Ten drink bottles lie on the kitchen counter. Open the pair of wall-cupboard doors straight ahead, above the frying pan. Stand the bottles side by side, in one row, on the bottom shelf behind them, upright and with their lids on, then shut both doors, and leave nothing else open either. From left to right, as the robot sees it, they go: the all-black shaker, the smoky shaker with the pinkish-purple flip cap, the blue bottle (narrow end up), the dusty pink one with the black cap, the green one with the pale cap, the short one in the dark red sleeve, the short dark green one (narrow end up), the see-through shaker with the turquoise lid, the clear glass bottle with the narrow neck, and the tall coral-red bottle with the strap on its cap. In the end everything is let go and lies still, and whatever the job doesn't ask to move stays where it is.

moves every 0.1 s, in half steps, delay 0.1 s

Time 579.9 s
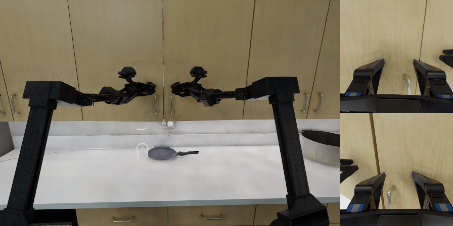C514 R508528483450489586587502550053 L477525480542484589591501458057

R502492498
R500494498
hold
hold
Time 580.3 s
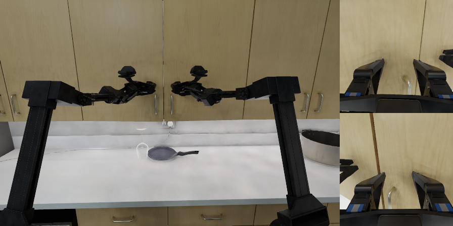C514 R508527483450488586587502550053 L477524479542483589591502458057

L498504502
L498504502
hold
hold
L500504500
hold
L500504500
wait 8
R499498508502502502500 L501500510
R497500518 L503502520500498500500
R497506518 L503500518
R496522522 L504512522
R494530524 L502516526
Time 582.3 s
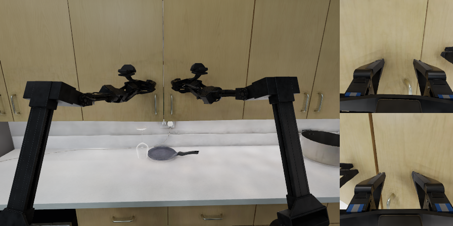C514 R508522484451485586587501549053 L477522481541482589591501458057

R496532524 L502514524
R496530526 L502518524500498500500
R498530526496502500500 L502516524
R500530522 L503516520
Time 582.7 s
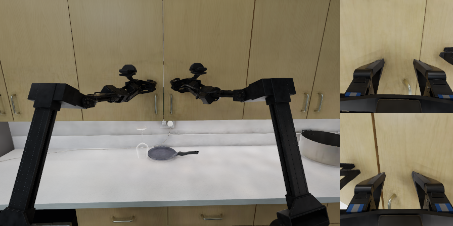C514 R508522486451484586587502550053 L477522483541482589591501459057

R500530522 L503518520
R500530522 L503516520
R501530518 L501516516
R501530514 L503516512
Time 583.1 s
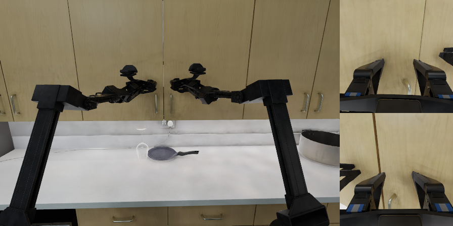C514 R507522488452484586587501549053 L477522485541482590591501459057

R503530514 L501514510
R503530512 L501516510
R503530512 L501514510
R501526510 L501514510
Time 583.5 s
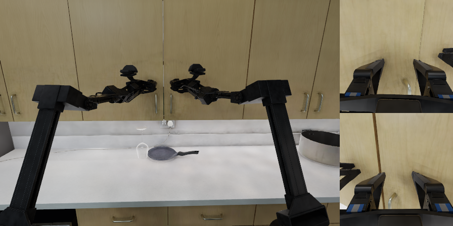C514 R507523488452484586587501549052 L478523485541482589591501459057

R501526510 L501512508
R501526510 L500508504
R501526510 L500504502
R501526510 L500504502
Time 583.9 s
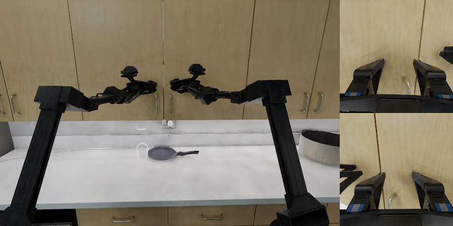C514 R507523488452484586587501549052 L478524486541482590591501459057

R501526510 L500504502
R501526510 L500504502
R501524510 L500504502
R501526510 L500504502
R501526510 L500504502
R501526510 L500504502
R501526510 L500504502
R501526510 L500504502
R508534495 L493512489
R515542481 L486520475
R527544460 L477524454
R536528443 L467508437
R545526435 L461510427
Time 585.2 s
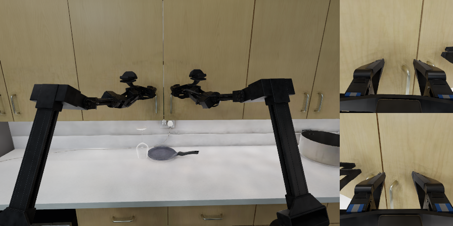C514 R508530484451487586587502550052 L476530482541484590591501458057

R547532433 L459514425
R540526449 L466510441
R538526453 L470512446
R535528454 L472512446
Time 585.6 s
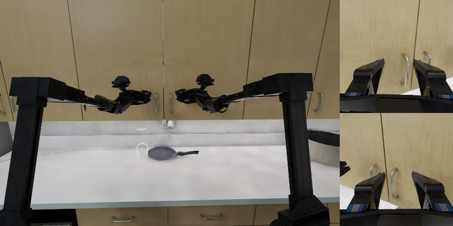C514 R514534474451486586587502550052 L471534471541483590591501458057

R531526460 L475512452
R529522466 L477508458
R526522472 L479508462
R524522474 L480508468
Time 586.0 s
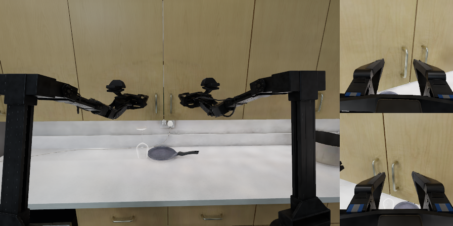C514 R518538467451486586587502550052 L468538464541483590591501458057

R522520480 L484506473
R517516487 L487502483
R515514489 L489500483
R515516489 L489500483
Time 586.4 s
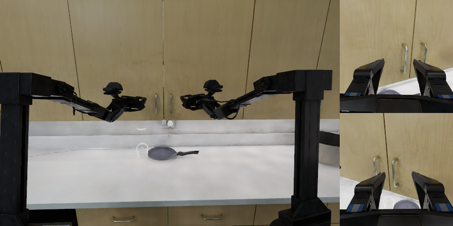C514 R519539464451486586587502550052 L467539461541483590591501458057

R517518487 L487502481
R519520487 L485504481
R519518487 L487504481
R517514491 L487502487
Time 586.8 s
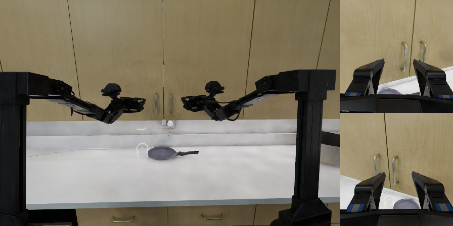C514 R521540462451485586587502550052 L465540458541483590591501458057

R514512495 L491500491
R512512499 L492500493
R510512499 L492498493
R510512499 L494498494
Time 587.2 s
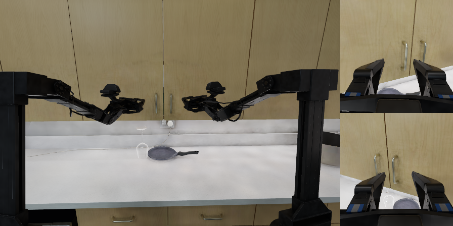C514 R521540461451485586587503550052 L465540458541482590591501459057

R510512499 L494498496
R508510501
R504506500
R502504500
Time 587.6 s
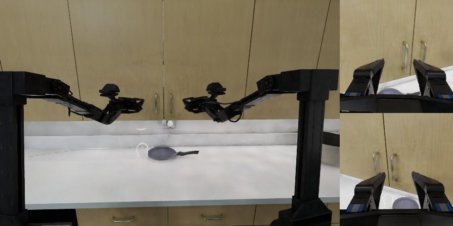C514 R522541461451486586587503549052 L464540457540482590591501459057

hold
hold
hold
hold
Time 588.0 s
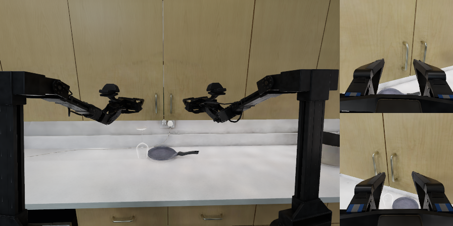C514 R522542461452486586587503549052 L464540457540482590591501459057

hold
hold
hold
hold
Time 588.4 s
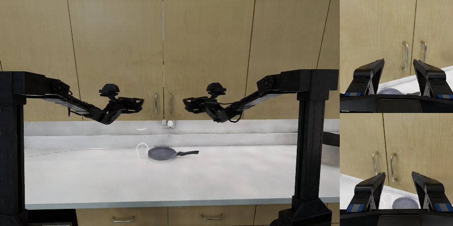C514 R522542461452486586587502549052 L464540457540482590591501459057

hold
hold
hold
hold
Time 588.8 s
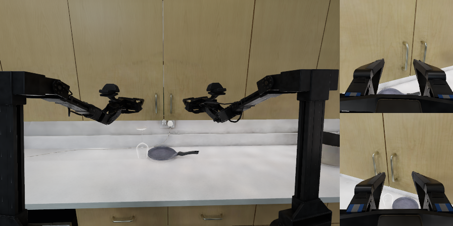C514 R522542461452486586587502549052 L464540457540482590591501459057

done
